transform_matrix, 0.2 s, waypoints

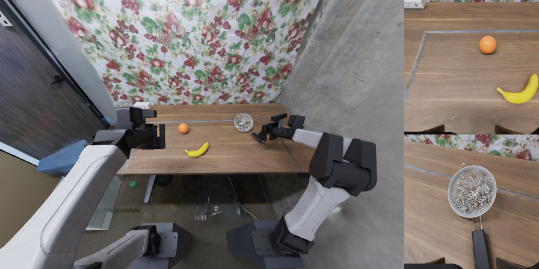R 509 -355 85, 78 38 -50, 41 -91 -4, 74. L 334 256 223, 72 1 -69, 0 -100 -1, 74. Camera 5 41 634, 69 0 -73, -2 -100 -2
right matrix: 0.469 0.414 0.780 0.509 0.175 -0.909 0.378 -0.355 0.866 -0.041 -0.499 0.085; gripper: 0.074
left matrix: 0.692 0.002 0.721 0.334 -0.009 -1.000 0.012 0.256 0.721 -0.015 -0.692 0.223; gripper: 0.074

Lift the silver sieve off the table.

right matrix: 0.450 0.476 0.756 0.520 0.191 -0.878 0.439 -0.361 0.873 -0.053 -0.485 0.061
left matrix: 0.693 0.002 0.721 0.334 -0.009 -1.000 0.012 0.256 0.721 -0.015 -0.692 0.223
